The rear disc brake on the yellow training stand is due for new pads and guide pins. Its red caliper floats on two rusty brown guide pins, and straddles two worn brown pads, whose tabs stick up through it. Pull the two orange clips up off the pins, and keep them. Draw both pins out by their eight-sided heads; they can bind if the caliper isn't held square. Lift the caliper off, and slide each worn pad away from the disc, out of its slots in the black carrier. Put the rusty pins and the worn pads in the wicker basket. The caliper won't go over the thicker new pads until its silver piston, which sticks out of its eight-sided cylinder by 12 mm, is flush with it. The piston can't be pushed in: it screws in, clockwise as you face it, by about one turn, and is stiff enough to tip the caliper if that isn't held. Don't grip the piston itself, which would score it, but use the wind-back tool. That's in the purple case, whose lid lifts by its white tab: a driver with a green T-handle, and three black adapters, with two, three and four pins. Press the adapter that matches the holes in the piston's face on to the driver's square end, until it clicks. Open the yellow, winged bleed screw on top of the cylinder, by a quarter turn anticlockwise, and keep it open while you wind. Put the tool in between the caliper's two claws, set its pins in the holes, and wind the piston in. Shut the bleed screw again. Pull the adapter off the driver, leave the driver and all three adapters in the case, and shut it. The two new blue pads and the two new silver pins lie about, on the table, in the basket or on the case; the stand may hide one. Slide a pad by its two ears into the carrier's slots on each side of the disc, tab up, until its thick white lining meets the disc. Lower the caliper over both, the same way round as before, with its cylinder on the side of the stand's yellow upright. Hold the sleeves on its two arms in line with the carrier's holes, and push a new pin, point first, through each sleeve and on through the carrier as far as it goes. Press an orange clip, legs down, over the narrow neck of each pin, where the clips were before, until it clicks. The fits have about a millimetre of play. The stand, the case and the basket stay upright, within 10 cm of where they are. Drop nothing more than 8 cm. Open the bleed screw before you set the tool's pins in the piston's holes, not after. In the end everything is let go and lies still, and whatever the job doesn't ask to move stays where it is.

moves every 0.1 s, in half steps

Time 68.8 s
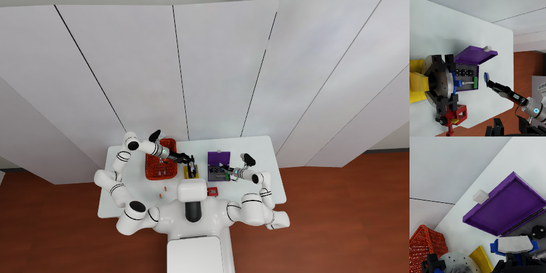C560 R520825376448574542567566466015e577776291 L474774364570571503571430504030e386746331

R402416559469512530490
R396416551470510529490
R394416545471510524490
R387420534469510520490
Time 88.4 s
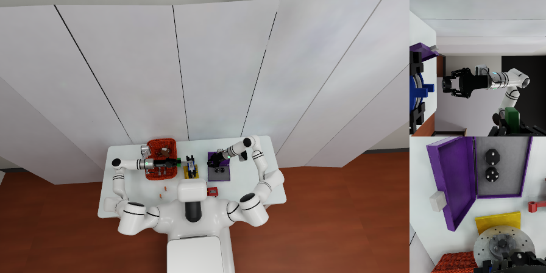C560 R502809376434575496505499400027e575762332 L464777364600502506502400499014e391773308

R507370485496502563490 L503494499
R481376474497502569490 L503494499
R458384465497500573490 L503496499
R437414457495498572490
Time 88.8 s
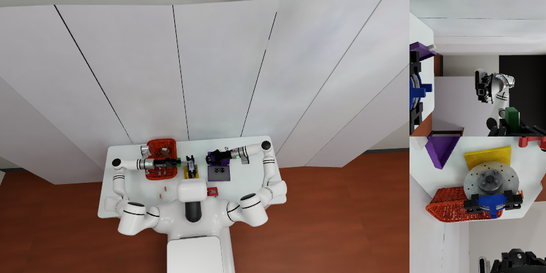C560 R497784370406534495505500400027e577767324 L464777364600501506501400499014e391773308

R429438459496500568490
R448464470496500552490
R469478486497502538490
R488490497500502519490
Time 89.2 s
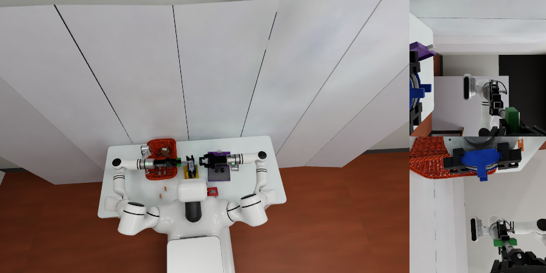C560 R488778365400502495505500400027e568777317 L464777364600501505501400499014e392773308

R496496500499500506490
R501496503
hold
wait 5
L507500500
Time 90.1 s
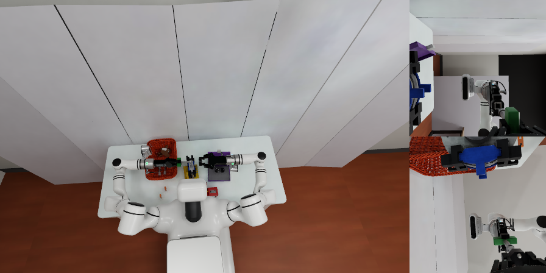C560 R488777365400500495505500400027e567777317 L464776364600501505501400499014e392773308

L516500501
L523502500499498502490
L526504500
L522506499
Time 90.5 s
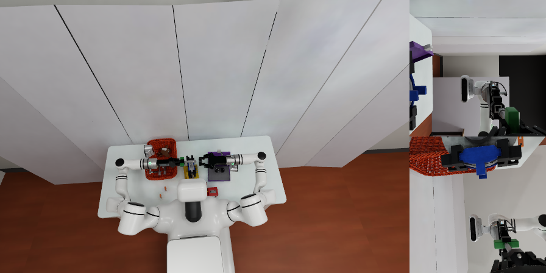C560 R488777365400500495505500400027e567777317 L469776364600501506501400498015e393775307

L520506498497498501490
L510504499
L503504499
L498504499
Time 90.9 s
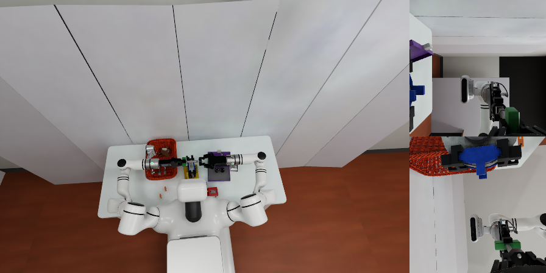C560 R488777365400500495505500400027e567777317 L471776364600501507501400499015e394776307

L498504499
L498504499
L498504499
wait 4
L504502500
L506502501
L513500501
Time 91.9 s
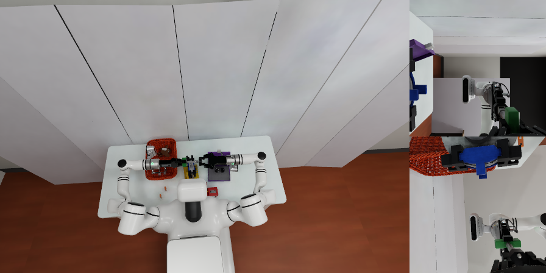C560 R488777365400500495505500400027e567777317 L472777364600502507502400500015e395776306

L520498503
L523498500
L522500502
L514500500
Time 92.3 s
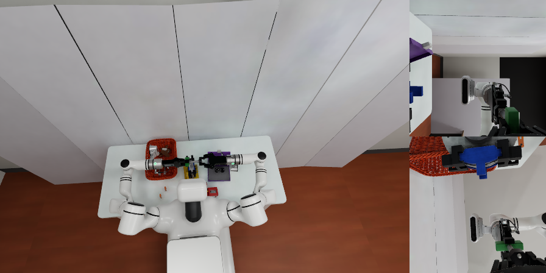C560 R488777365400500495505500400027e568777317 L475777364600501507501400500015e396777306

L506500499
hold
hold
R498500499500500500514
R498500499500500500513
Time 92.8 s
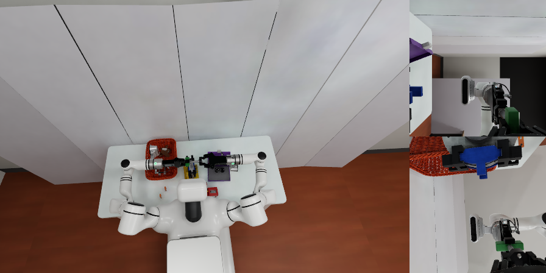C560 R488777365400500495505500400032e568777317 L475777364600501507501400500015e397777306

R498500499500500500511
hold
hold
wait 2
R518502502
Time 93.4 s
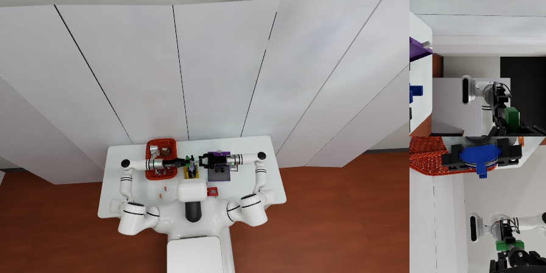C560 R488777365400500495505500400039e567777317 L476777364600501507501400500015e397777306

R537502502
R546504502502500497523
R544510501501500494523
R544542497504498479515
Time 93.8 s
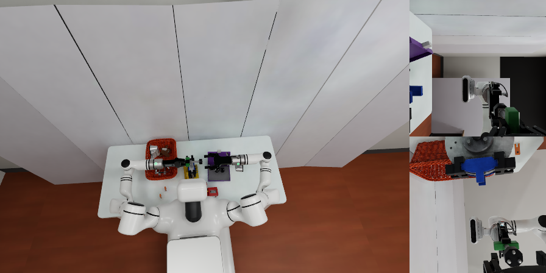C560 R496780365400505494506500400059e572775317 L476777364600501507501400500015e397777306

R546572491506498464500
R545604476505496449500
R544620466505496442500
R533624450505496442500
